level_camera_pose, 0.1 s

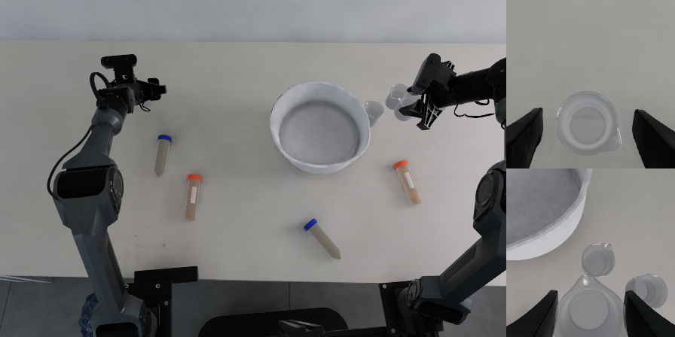R 345 773 456, -45 84 30, 45 -8 89, 51. L -320 882 566, -7 77 63, 100 1 9, 73. Camera 959, -2 94 35, 100 2 0
R586693364455584530545492589051 L420720392493577563600501509073

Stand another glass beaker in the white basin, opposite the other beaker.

R586693364455584530545492589041 L420722393494577563600500510074
